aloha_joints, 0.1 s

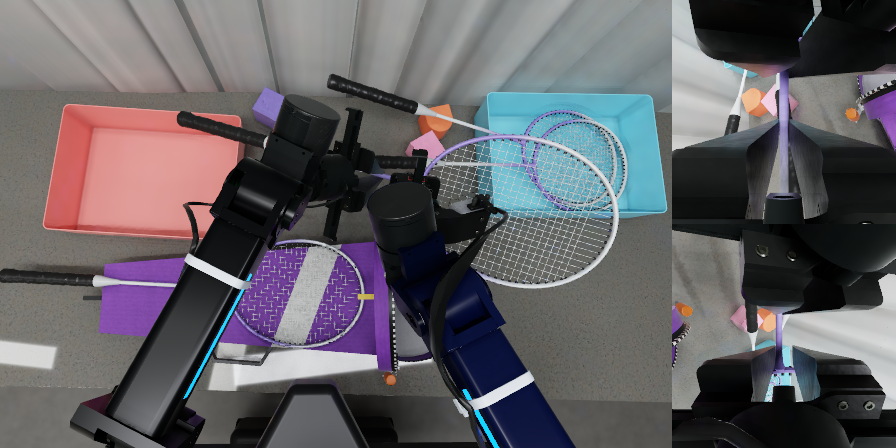R joints 25 101 87 -33 28 108, 469 -120 316, 72 -13 -68, 68 -4 73, 17. L joints -26 131 129 -50 30 -104, 481 -79 304, 24 -67 -70, -86 18 -48, 8. Camera 307 -1 897, 17 -3 -98, 1 -100 3
[-0.446, 2.294, 2.252, -0.881, 0.523, -1.808, 0.09, 0.434, 1.771, 1.523, -0.568, 0.484, 1.894, 0.20]

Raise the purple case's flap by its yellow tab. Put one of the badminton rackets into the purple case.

[-0.447, 2.294, 2.252, -0.884, 0.525, -1.807, 0.00, 0.435, 1.779, 1.532, -0.566, 0.471, 1.891, 0.00]
